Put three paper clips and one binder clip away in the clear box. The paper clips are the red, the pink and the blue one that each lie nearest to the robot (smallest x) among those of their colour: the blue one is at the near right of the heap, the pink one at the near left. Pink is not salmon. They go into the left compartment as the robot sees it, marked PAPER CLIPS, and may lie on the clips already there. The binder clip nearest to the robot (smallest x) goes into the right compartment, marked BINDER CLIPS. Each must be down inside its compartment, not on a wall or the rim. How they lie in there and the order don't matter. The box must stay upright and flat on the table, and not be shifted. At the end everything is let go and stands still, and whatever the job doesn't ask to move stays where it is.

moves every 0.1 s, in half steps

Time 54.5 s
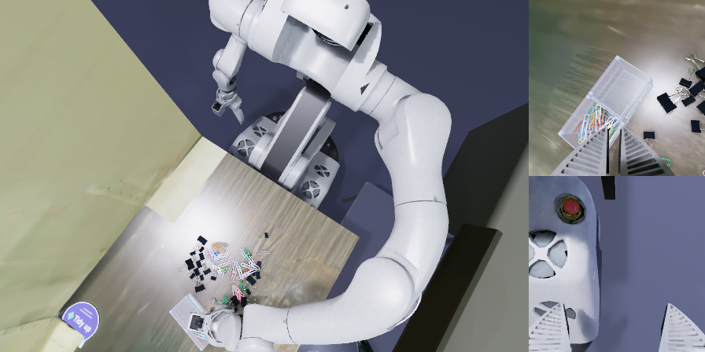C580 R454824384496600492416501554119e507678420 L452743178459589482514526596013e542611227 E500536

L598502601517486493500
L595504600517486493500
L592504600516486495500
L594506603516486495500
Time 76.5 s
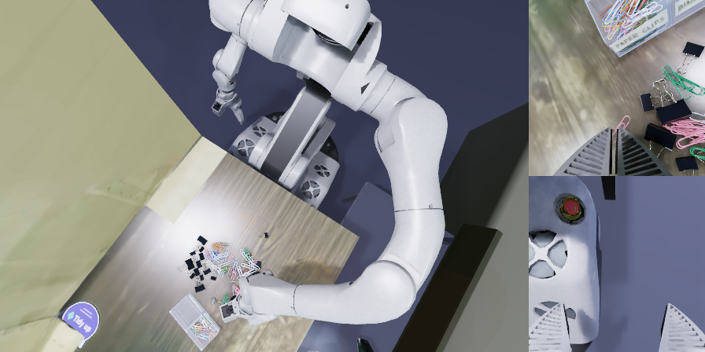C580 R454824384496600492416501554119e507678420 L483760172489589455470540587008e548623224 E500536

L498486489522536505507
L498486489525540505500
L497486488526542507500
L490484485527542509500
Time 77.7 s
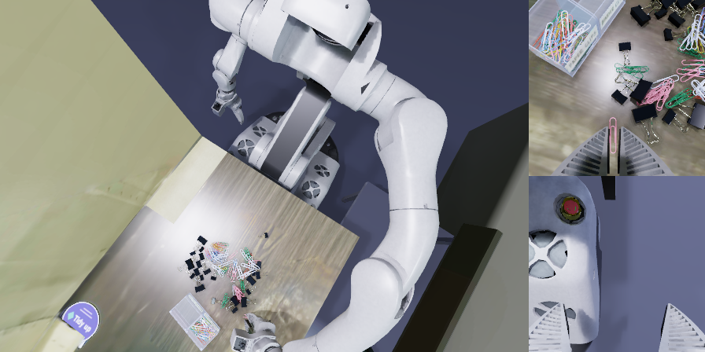C580 R454824384496600492416501554119e507678420 L482758172470595509527500596011e543628225 E500536

L495500496
L495498496
L495498496
L496498498
hold
L494508499
L492516498500498500500
L496520501
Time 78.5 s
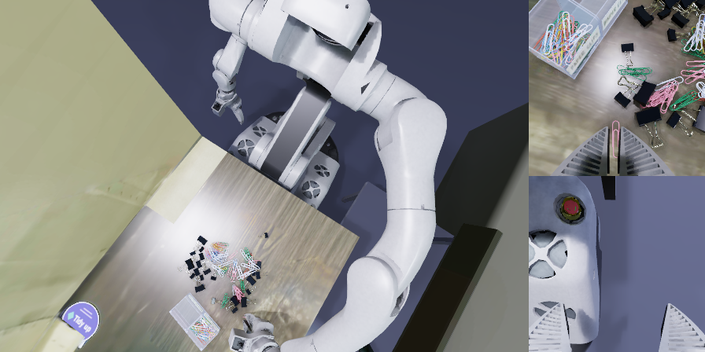C580 R454824384496600492416501554119e507678420 L481760172470595508528501596011e542629226 E500536

L498518504
L498512501
L497506499
L498504501
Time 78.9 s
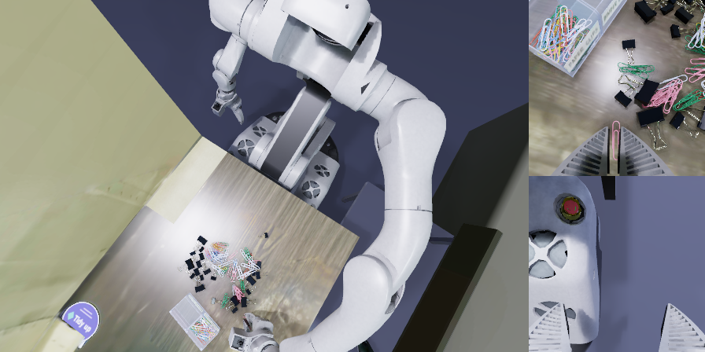C580 R454824384496600492416501554119e507678420 L481762172470595508527501596011e541631226 E500536

L498504504
L499502503
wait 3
L498502501
hold
hold
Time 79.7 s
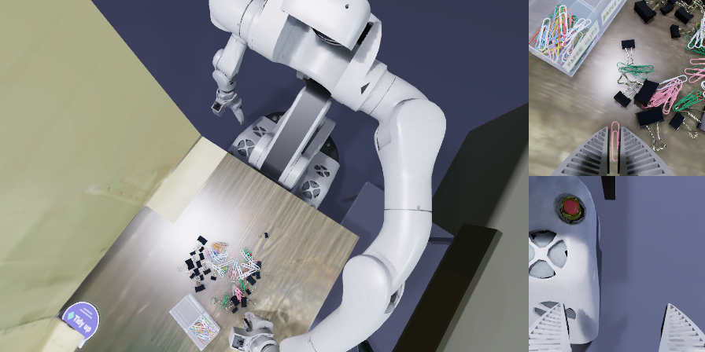C580 R454824384496600492416501554119e507678420 L481762172470595508527500596012e541631226 E500536

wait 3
L498502501500498500495
L498504501500498500495
hold
hold
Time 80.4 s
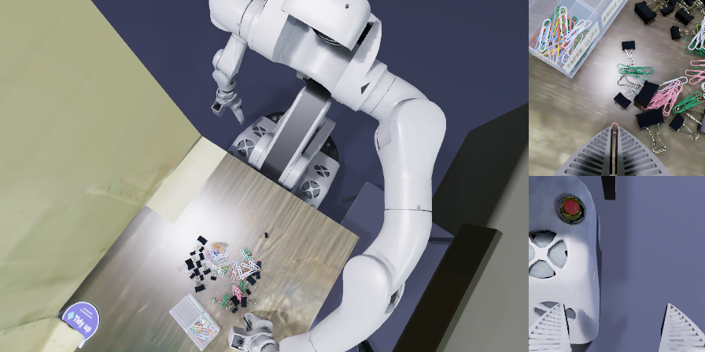C580 R454824384496600492416501554119e507678420 L480762172470595508527501596005e541631226 E500536

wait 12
L502484499
L502466499
L491442497
L480428494
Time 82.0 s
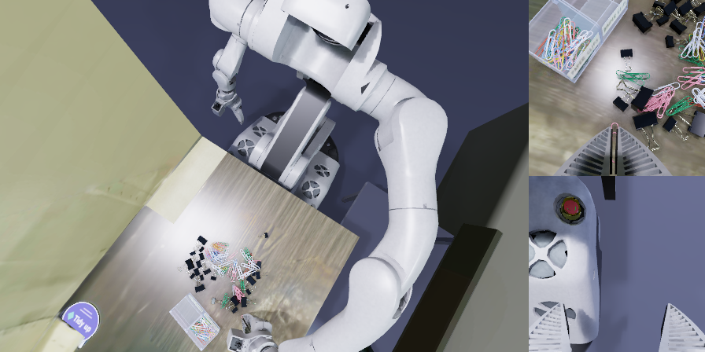C580 R454824384496600492416501554119e507678420 L479755173470595508526500596005e542626226 E500536

L478440495
L481458496
L487480499
L493490500
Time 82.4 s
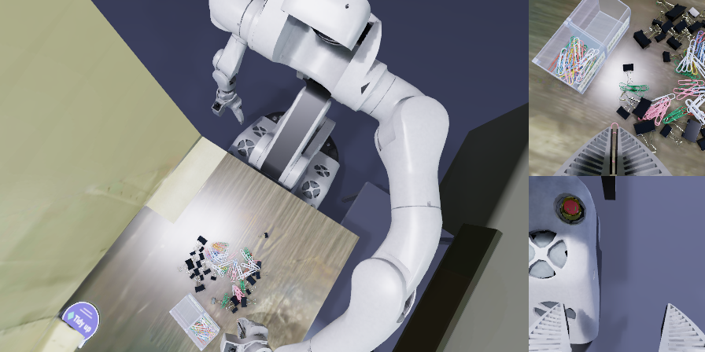C580 R454824384496600492416501554119e507678420 L477749172470595508526500597005e542622226 E500536

L497494499
L497496499
L497496499
L499496498
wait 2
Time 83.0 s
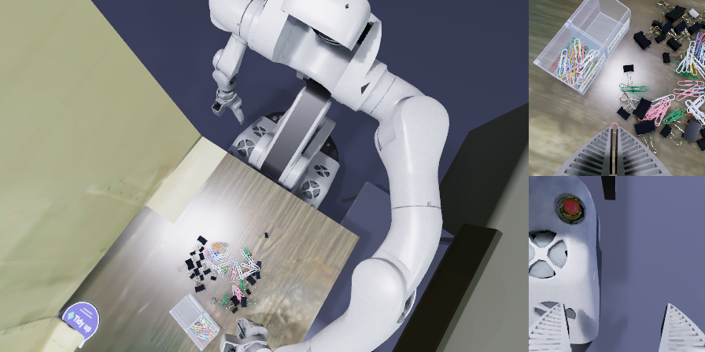C580 R454824384496600492416501554119e507678420 L477748172470595508526501597005e542621226 E500536

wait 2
L486496497497500502500
L472494494493500504500
L442486485484500508500
L419480479476498511500
